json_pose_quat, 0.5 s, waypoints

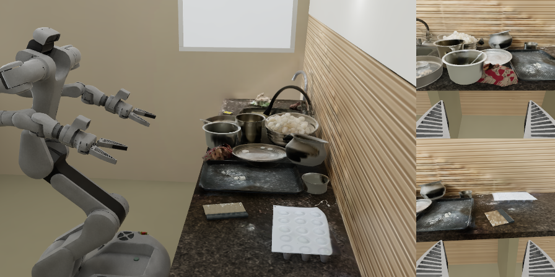R 225 -257 185, 94 0 -33, -1 -100 -3, 119. L 214 263 160, 92 1 -38, 1 -100 0, 119. Base. Camera 767 -1749 816, -12 93 -34, 99 13 0
{"right": {"position": [0.225, -0.257, 0.185], "rotation": [0.008, -0.815, 0.013, -0.579], "gripper": 0.119}, "left": {"position": [0.214, 0.263, 0.160], "rotation": [0.004, -0.831, -0.005, -0.556], "gripper": 0.119}, "base": [0.000, 0.000, 0.000]}

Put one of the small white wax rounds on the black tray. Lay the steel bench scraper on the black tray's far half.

{"left": {"position": [0.214, 0.263, 0.161]}, "base": [0.025, 0.000, 0.000]}
